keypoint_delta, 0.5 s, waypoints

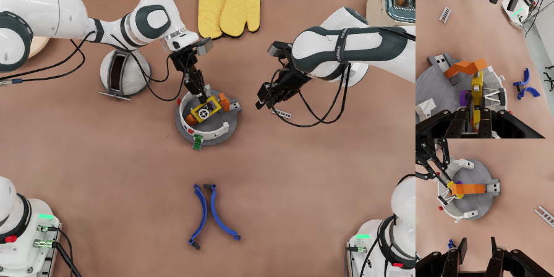R 167 928 494, -48 86 -20, 80 52 29, 42. L -18 996 553, 41 62 -67, -21 -65 -73, 16. Camera 1090, 0 92 38, 100 0 0

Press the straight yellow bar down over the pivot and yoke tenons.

R500500500496498499503503502 L498501496497489489502507508
